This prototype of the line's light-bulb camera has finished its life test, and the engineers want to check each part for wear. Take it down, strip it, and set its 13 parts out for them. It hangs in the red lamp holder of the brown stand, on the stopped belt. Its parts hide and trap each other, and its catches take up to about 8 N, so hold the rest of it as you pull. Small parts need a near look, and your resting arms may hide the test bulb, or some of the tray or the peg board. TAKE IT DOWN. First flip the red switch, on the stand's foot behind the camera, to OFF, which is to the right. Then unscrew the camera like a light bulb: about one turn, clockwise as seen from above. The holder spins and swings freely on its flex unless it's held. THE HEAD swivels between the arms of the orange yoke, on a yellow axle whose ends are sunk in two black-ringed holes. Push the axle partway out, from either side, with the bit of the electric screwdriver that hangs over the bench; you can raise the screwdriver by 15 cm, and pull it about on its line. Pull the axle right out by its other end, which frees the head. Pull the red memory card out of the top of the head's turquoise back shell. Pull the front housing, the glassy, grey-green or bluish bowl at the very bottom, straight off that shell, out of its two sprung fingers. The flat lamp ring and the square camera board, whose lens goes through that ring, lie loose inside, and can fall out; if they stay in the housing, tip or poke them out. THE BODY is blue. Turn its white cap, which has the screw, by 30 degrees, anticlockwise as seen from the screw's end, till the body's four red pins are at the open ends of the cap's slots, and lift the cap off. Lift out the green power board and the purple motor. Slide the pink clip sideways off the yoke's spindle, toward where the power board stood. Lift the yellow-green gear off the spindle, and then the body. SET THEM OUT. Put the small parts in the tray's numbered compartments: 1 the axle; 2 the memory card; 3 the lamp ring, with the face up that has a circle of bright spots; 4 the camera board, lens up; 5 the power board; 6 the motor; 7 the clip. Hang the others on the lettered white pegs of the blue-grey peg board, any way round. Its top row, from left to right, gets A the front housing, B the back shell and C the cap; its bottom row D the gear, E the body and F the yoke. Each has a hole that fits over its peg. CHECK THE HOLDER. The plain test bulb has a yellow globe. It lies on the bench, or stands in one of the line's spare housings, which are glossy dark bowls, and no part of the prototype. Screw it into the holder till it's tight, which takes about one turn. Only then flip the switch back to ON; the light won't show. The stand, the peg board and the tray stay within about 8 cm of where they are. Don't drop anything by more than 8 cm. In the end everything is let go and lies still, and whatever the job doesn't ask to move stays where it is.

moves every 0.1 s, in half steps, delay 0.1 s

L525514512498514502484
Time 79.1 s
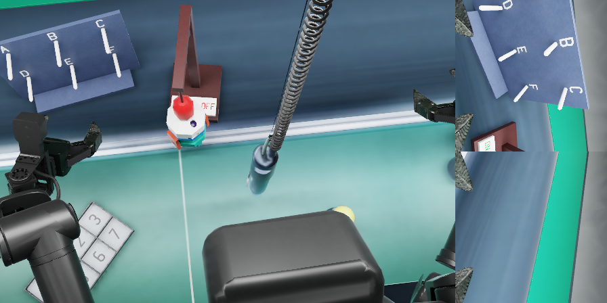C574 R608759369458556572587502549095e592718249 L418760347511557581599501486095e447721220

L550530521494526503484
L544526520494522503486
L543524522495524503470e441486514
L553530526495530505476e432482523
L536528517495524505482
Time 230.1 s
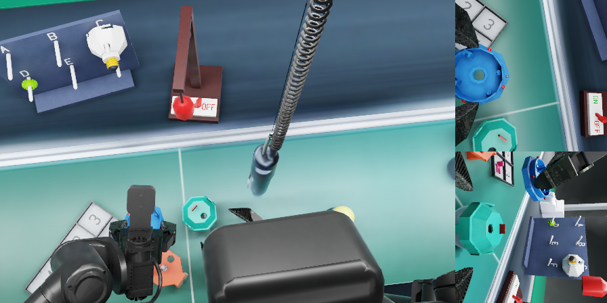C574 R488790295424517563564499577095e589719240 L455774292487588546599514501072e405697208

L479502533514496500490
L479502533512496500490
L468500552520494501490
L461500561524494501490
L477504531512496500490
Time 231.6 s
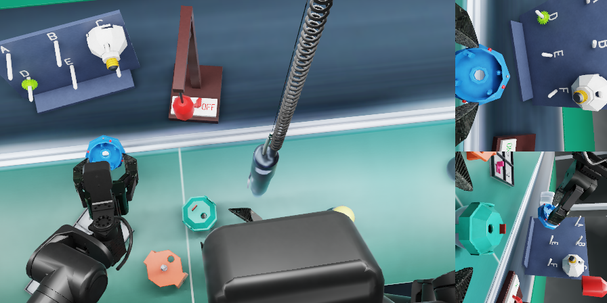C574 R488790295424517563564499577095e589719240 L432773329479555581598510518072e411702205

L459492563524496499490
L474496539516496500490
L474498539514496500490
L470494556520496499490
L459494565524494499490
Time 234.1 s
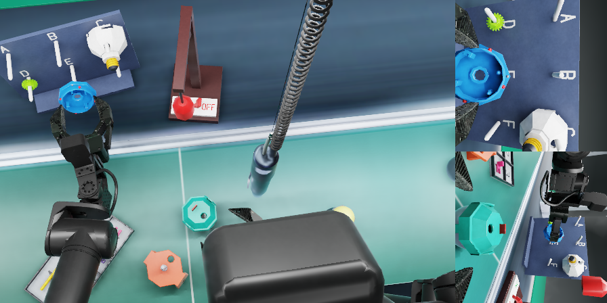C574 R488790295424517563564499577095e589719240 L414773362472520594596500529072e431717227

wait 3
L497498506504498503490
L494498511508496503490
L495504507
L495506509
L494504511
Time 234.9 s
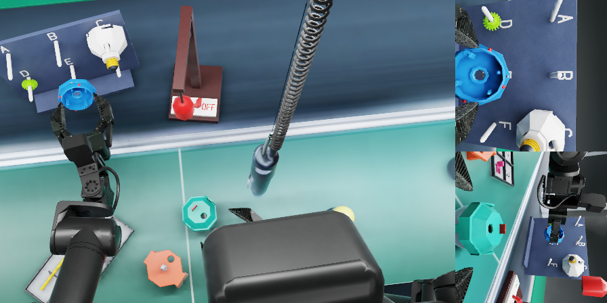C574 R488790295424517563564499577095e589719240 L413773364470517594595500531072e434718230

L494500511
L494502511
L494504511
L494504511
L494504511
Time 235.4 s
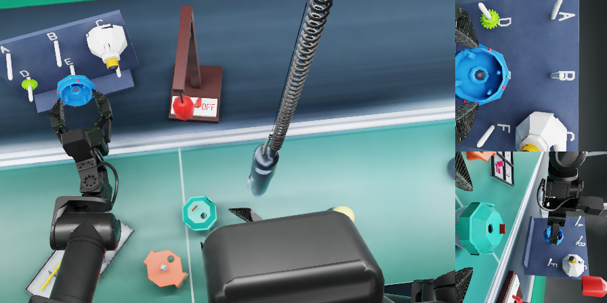C574 R488790295424517563564499577095e589719240 L412773367470517594595500531072e434718234

L494504511
L496502512
L496502512
L494504513
L494504511
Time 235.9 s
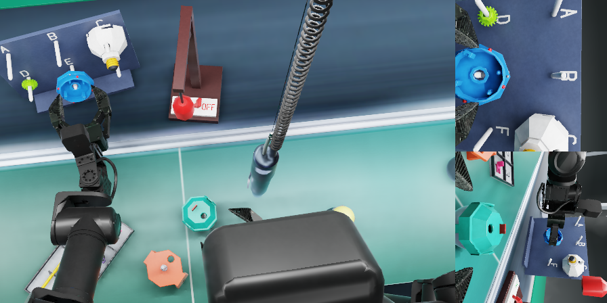C574 R488790295424517563564499577095e589719240 L411774370470517594595500531072e436718237

L494504511
L494504511
L494502511
L494502511
L494504513
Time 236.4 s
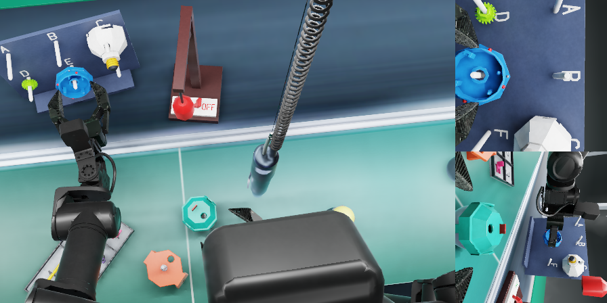C574 R488790295424517563564499577095e589719240 L410775372470517594595500531072e437717242

L494504511
L494502511
L492504513
L492502511e498492526
L495500505
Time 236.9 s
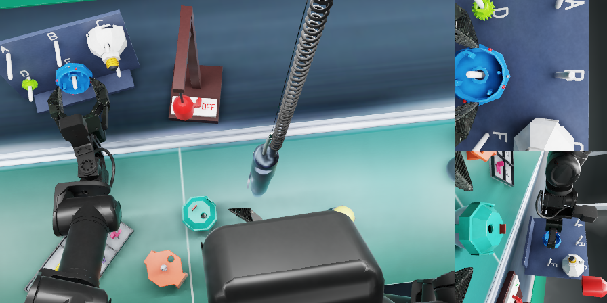C574 R488790295424517563564499577095e589719240 L410776375470517594595500531072e438717246

hold
hold
L496500499
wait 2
L498500500500500500516
L498500500500500500516
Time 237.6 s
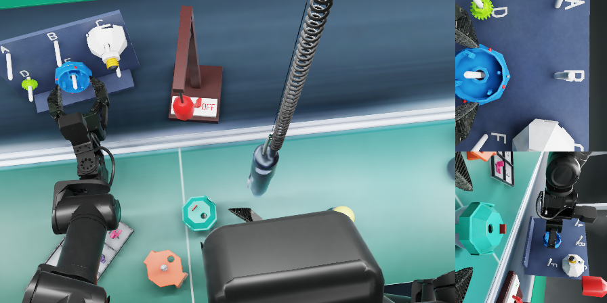C574 R488790295424517563564499577095e589719240 L409776376470517594595500531072e438716248

L500500500500500500513
L500502500500500500506
hold
hold
hold
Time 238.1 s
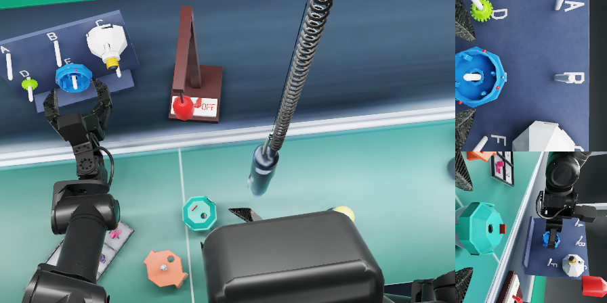C574 R488790295424517563564499577095e589719240 L409776376469517594595500531086e438716248

hold
L509494479
L516488458
L517492440
L519494438
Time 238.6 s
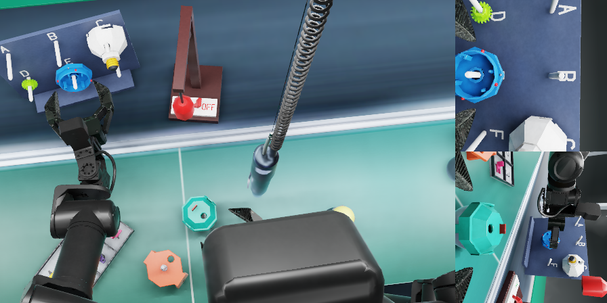C574 R488790295424517563564499577095e589719240 L411773371469516594595500531086e435717240

L518492440
L520494440
L525498437486508502500
L530500433473516504500
L533496434471518504484
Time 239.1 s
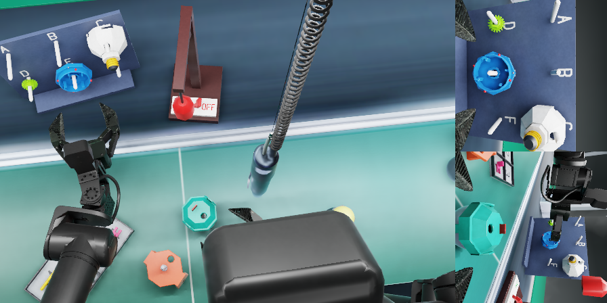C574 R488790295424517563564499577095e589719240 L416771357473522594596502527086e427715223

L541500435471516504484
L529502454481510503487e471474462
L528502456481510503482e478478467
L536508442475510505486
L529500452481510505490
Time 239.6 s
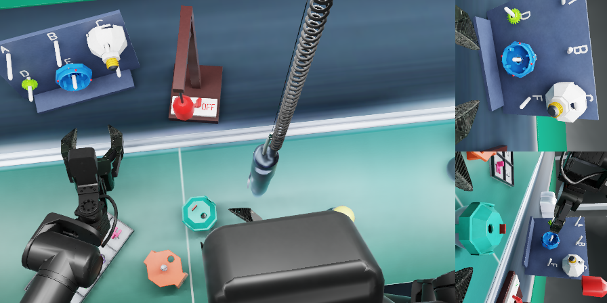C574 R488790295424517563564499577095e589719240 L425772343482542589598510515066e414706211

L531504452481510503483
L534508442477510505486
L533504450479510505490
L533504450479512505484
L534504444479512505486
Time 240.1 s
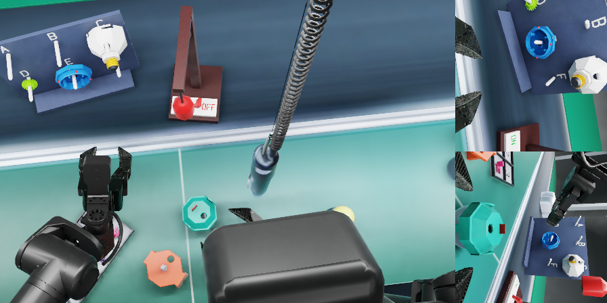C574 R488790295424517563564499577095e589719240 L434773330489558580599515503045e407699208

L531502450481510503490
L532504448479512503495
L532502442479514505500
L530500448481512505500e493490493
L530502446481512503500e497492494
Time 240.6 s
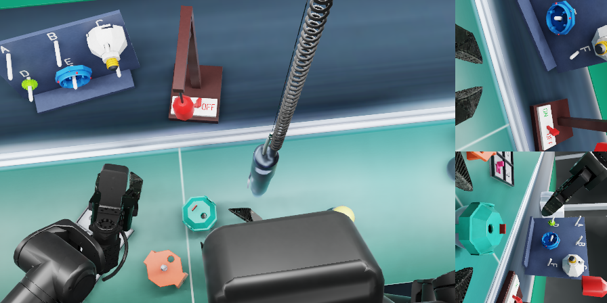C574 R488790295424517563564499577095e589719240 L443775316495573569598518489033e402693208

L531500440482512501500
L526502443481512503500
L524502443481514503500
L526498441482516501500
L524498443482514501500
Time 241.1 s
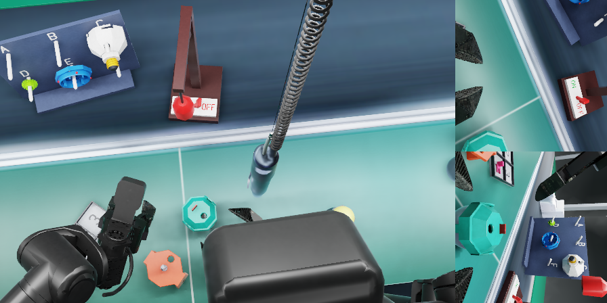C574 R488790295424517563564499577095e589719240 L451775301501584555595516474033e400691208

L522500441482514501500
L523500439482516501500
L520500440484514502500e501498496
L520502440484514500500e503502494
L521504436482514499500
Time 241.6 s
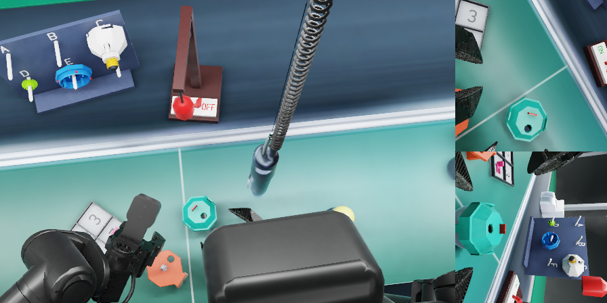C574 R488790295424517563564499577095e589719240 L458776284507592539591511459033e399689209

L518504442484514500500
L511502467490508501500
L508504473490506501500
L508506473492506501500
L508508475492506501500
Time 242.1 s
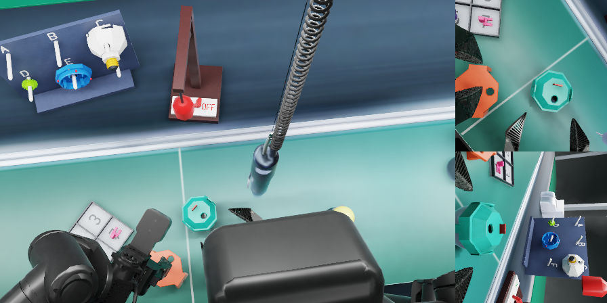C574 R488790295424517563564499577095e589719240 L462777272511596526586504450033e399690210

L507506479492504501500
L504504486494502501500
L502504488496502501500e494496513
L502504488496504501500e490492515
L500504488
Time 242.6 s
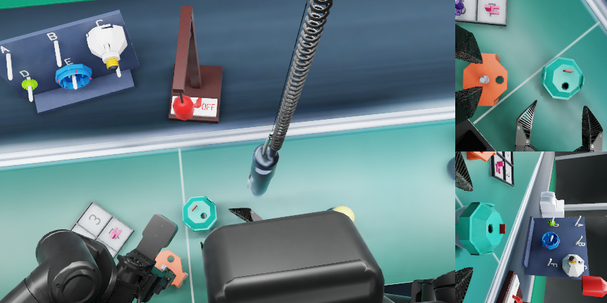C574 R488790295424517563564499577095e589719240 L464778267512597520585501447033e400691211

L502504488496502501500
L499504490
Le495494509
Le493492509
L496500499
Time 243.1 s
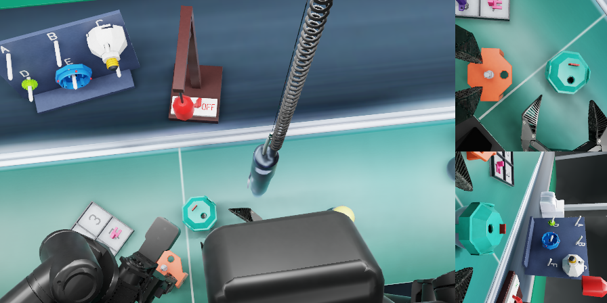C574 R488790295424517563564499577095e589719240 L465778265512598518584500445033e399691213

hold
hold
L501520506
L503538508500502500500
L508526501
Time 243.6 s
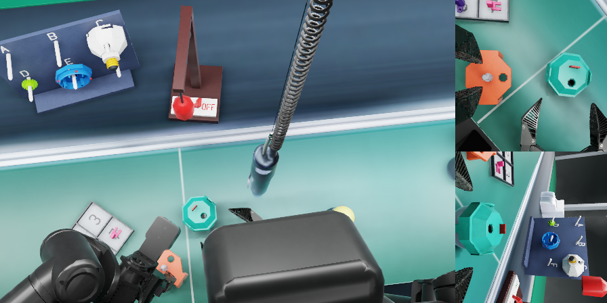C574 R488790295424517563564499577095e589719240 L464781266511598518584501445033e399691214

L506522501
L505526505
L506524503
L504512501500500500468
L502504500500500500468e497498510
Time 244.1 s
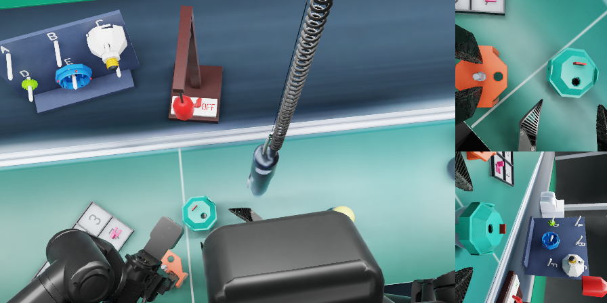C574 R488790295424517563564499577095e589719240 L465787267511598517583500445028e401694214

L502500500500500500477e495496509
L498500502500500500487
L500500500500500500487
L500500500500500500487
L500480500
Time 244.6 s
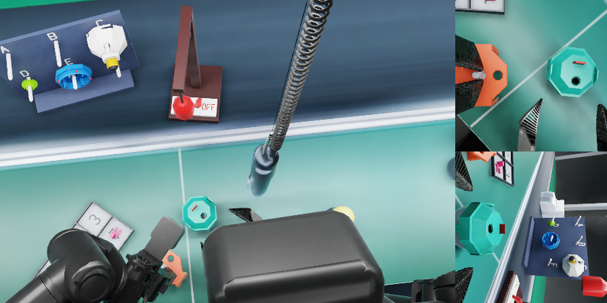C574 R488790295424517563564499577095e589719240 L466787267511598517583500445014e401694215

L500460500
L499472504
L500492502
hold
hold
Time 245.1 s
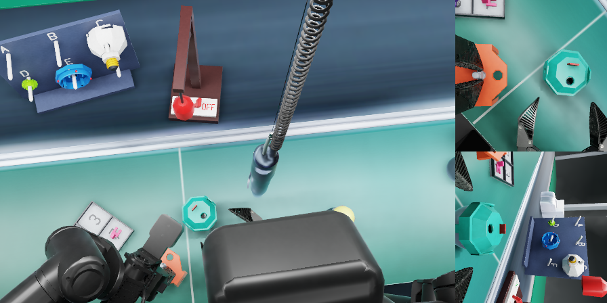C574 R488790295424517563564499577095e589719240 L466782267511598518583500445014e400692215

hold
L488498527510492499490
L478496557524482501490
L482496540518486501490
L487498533512490498490
L480498556520486499490
L478498556518486499490
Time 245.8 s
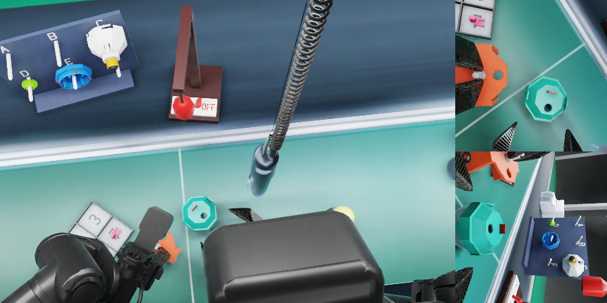C574 R488790295424517563564499577095e589719240 L461781279508593535589509456014e398690212

L483500548516486498490
L479496564520486499490
L484498558519486497490
L483498560519486497490e516518484
L485498565521486497490e522524485
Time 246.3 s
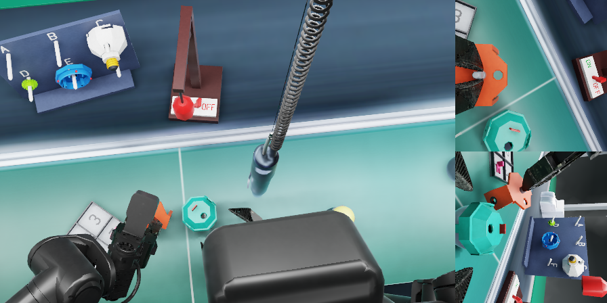C574 R488790295424517563564499577095e589719240 L456780295504585552594514469014e399690210

L485496565521486497490
L485496563519486495490
L486496569521486495490
L486496569521486497490
L491496567521486495490
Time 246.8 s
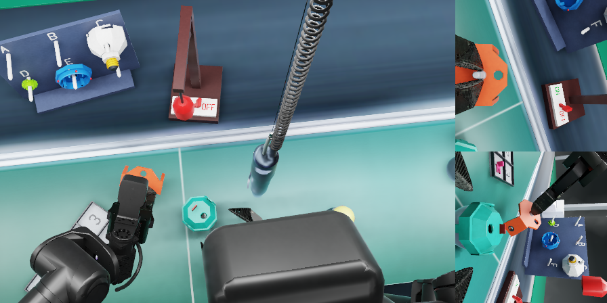C574 R488790295424517563564499577095e589719240 L452779313498574568598516485014e405697208

L490494571521486495490
L489494567519486495490
L488492569521486495490e546540504
L488494571523486495490e551542507
L489496565521486495490
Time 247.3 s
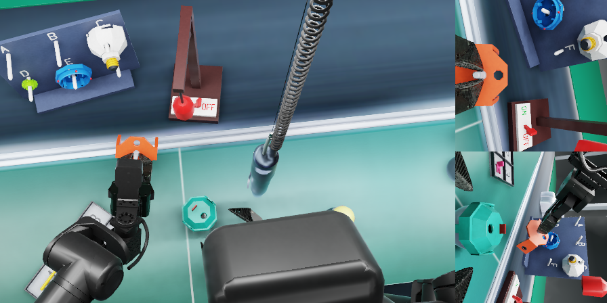C574 R488790295424517563564499577095e589719240 L448777330492560580599514500014e414705210

L489494567521486497490
L490494571523486495490
L493494564521488495490
L489498563521486497490
L488498569525484495490
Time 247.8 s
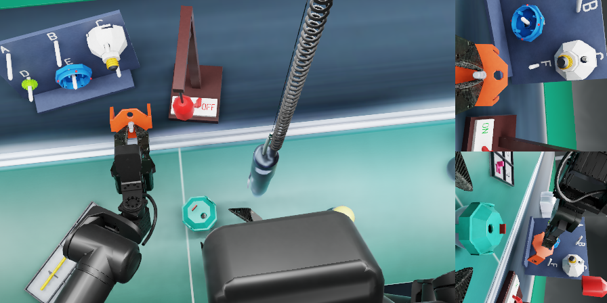C574 R488790295424517563564499577095e589719240 L445776347482543588598509515014e426714215

L492500555519488497490
L492502545517488496490
L492500543519488497490e553518538
L495504538516490498490
L492502531514492498490
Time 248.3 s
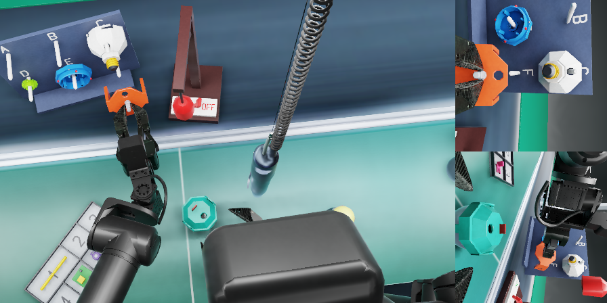C574 R488790295424517563564499577095e589719240 L442776359473528592596502528014e439720224

L495500520508496499490
L496500518
L495498520e489496523
L495498520e486496524
L497498520
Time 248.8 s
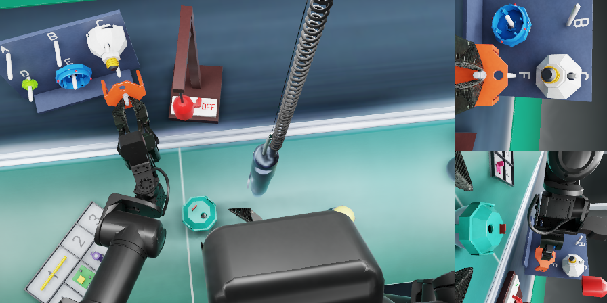C574 R488790295424517563564499577095e589719240 L441778363470524592595500531014e442721231

L498498518
L499498518
L500498514
L501496508
L501496504e489496507
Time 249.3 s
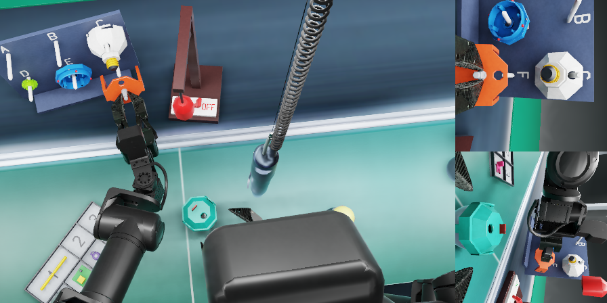C574 R488790295424517563564499577095e589719240 L440778366470524592595501531014e442720234

L501496504e489496505
L501494504
L501494504
hold
hold
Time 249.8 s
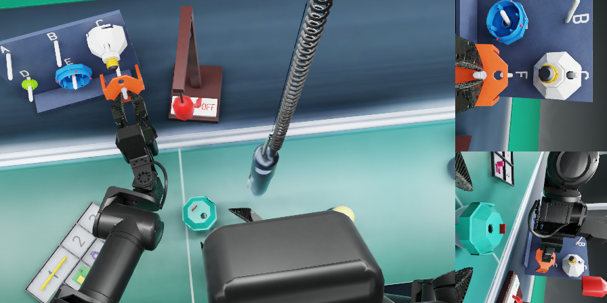C574 R488790295424517563564499577095e589719240 L440778367470523593595501531014e441720235

hold
hold
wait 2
L495502503
L493504509498498498490
L497502508
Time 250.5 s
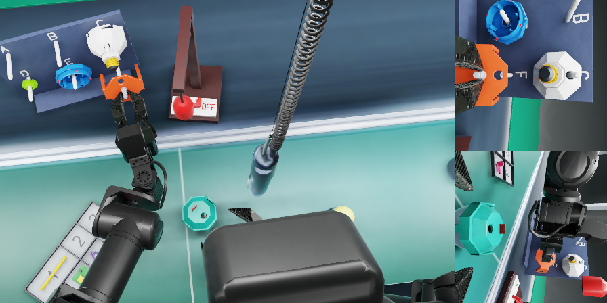C574 R488790295424517563564499577095e589719240 L439778367470524592595500531014e441720236

L499500510
L496502512
L497502510
L498500512e492494517
L498504514e493494521
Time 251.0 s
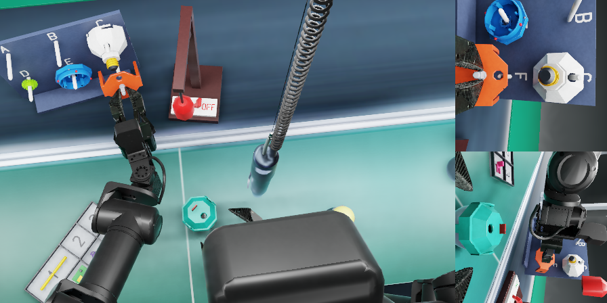C574 R488790295424517563564499577095e589719240 L438779369470525592595499531014e442720238

L498500512
L499502510
L500504512
L501502510
L499500510
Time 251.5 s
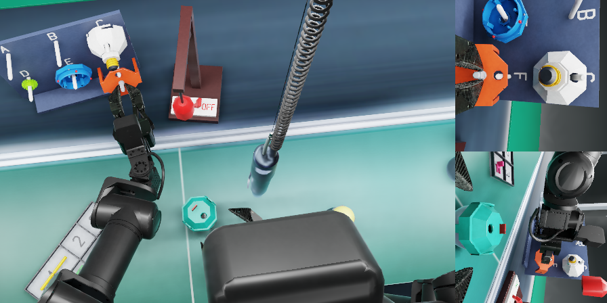C574 R488790295424517563564499577095e589719240 L437779372470524592595500531014e441719242

L498502512
L499502510
L499500506e492496511
Le491496507
hold
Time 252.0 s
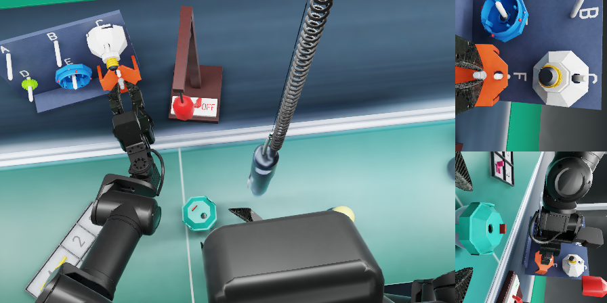C574 R488790295424517563564499577095e589719240 L437780374470525592595499531014e442718244

hold
hold
hold
hold
R486508510 L502502498500500500521
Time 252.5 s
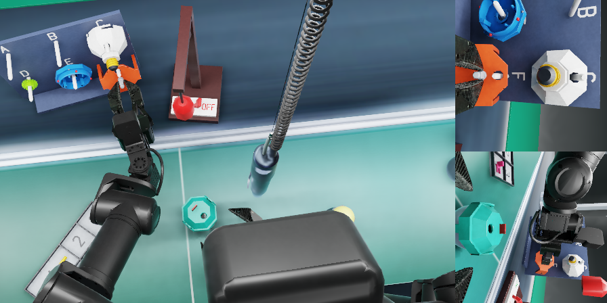C574 R488790295424517563564499577095e589719240 L437780374470524592595500531014e441718244

R473514522498502500500 L502500498500500500521
R464508527 L507494479500500500518
R466504526 L514490460500500500508
R470504526 L518494446
R470502526 L520492446
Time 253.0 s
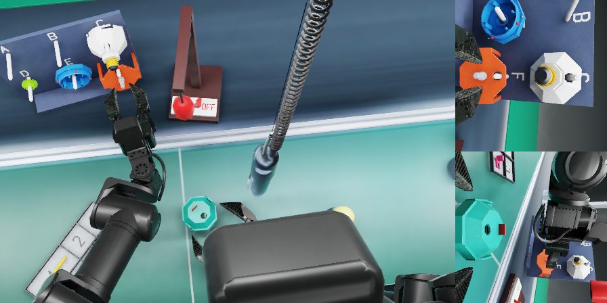C574 R483793300425518563564500576095e582720242 L438777370469524592595499532033e438718239

R479498517500500502470 L523492439490514503500
R491496507500500502470 L528494431479526503500
R500498502500500500474 L530492429479528505495
R500500502500500500486 L540494433481530503495
R500498502500500500488 L529500452488520502500
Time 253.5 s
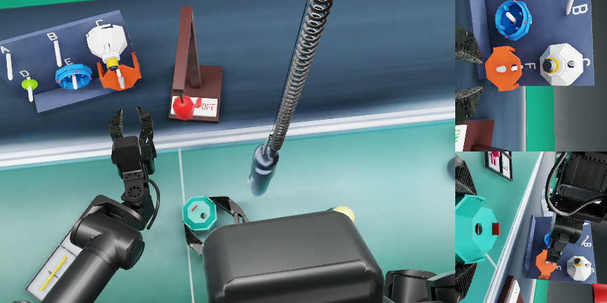C574 R479793302425518563564500577078e578721244 L444775356481533592598505518033e424714226

R500498502500500500488 L525500453487518504494
R500500502500500500488 L537504440481522503495
R500500500 L527502451486518502500
L529502450488520502494
Re500498512 L535504440483524504495
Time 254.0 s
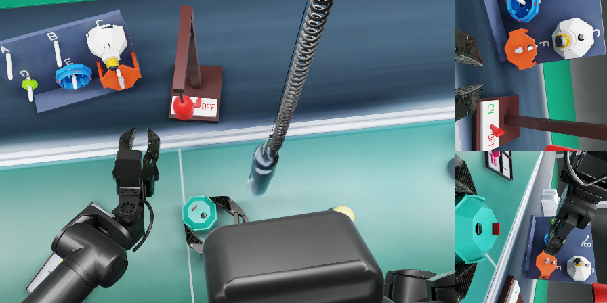C574 R480793302425518563564500577078e578721244 L452775342499546589600508497025e411705220

Re500498514 L529504450486520502500e474474482
L531500450486518502500e478476483
L533502438483520504500
L527498451488520502500
L529502450486520502500
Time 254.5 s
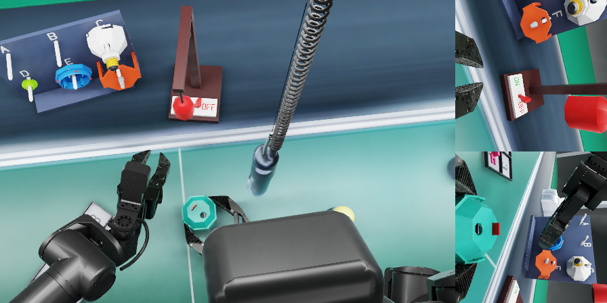C574 R479793303425518563564500577078e578721245 L460776328513558580597509478022e404697217

L533502438483522504500
L529500450488518502500
L529500450486520502500
L535502438481524503500
L524496457487518504500
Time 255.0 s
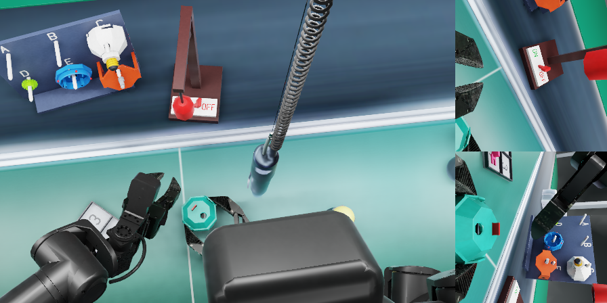C574 R479793302425518563564500577078e578721246 L468777314525569567591507459022e398690218

L524496459488518502500
L526496455488520502500
L522496461490518503500
L515498476492510501500
L511498481494508501500e500502498
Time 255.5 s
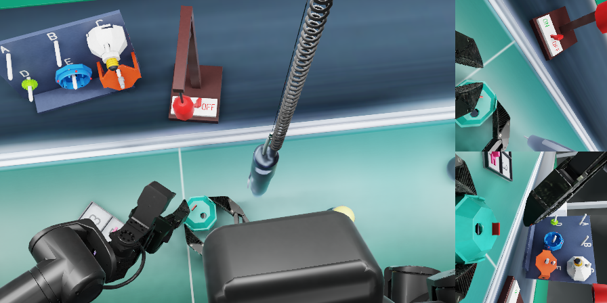C574 R479793302425518563564500577078e578721246 L474777303533577555583503445022e395686220

L511496481494510501500
L511498479494510501500
L510498485496508501500
L508498487496506501500
Re498500512 L508498487496506501500
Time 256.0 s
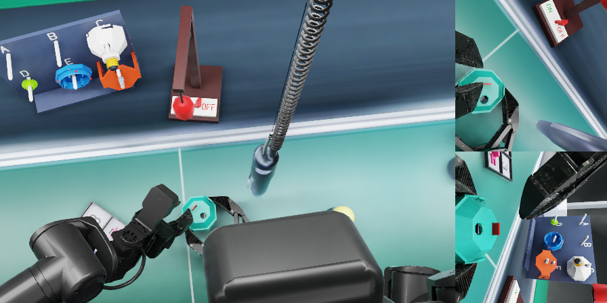C574 R479793302425518563564500577078e578721246 L476776299536580548579502439022e395686220

Re498498512 L508498487496506499500
L508498487496506499500
L503500492
hold
hold
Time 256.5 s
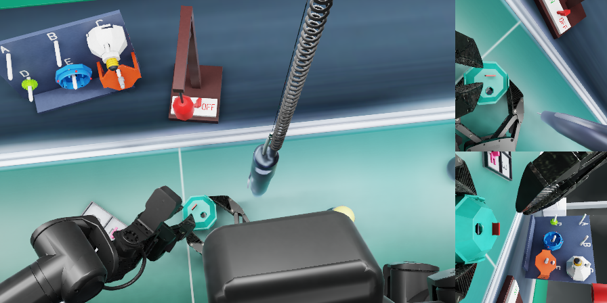C574 R479793303425518563564500577078e578720247 L478776296537582544577500436022e395686221

hold
hold
hold
L509520507
L516540514
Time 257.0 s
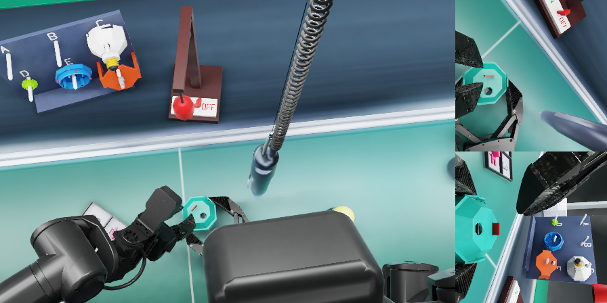C574 R479793302425518563564500577078e578720247 L478776296537582544576500436022e395686221

L518544517
L516536516
L510522512
L503508505498500502479
L498504502498500502479
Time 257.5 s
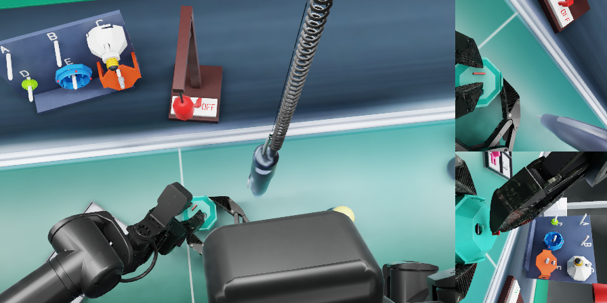C574 R480793302425518563564500577078e578720247 L483784300538582544576499435018e401694223

L494506499500500502486
L497504495
L497504495
L497504495
L497504495
L497504495
L497498495
L497492495
